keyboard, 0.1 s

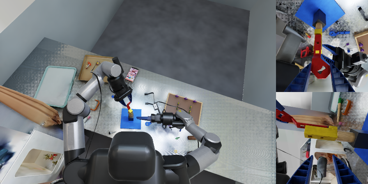R 22 1028 288, -100 6 6, 7 98 17, 38. L -46 923 358, 33 86 -38, 74 1 67, 37. Camera 1193, 2 90 43, 100 -2 0

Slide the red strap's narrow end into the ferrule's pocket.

L> a1 k1 x37
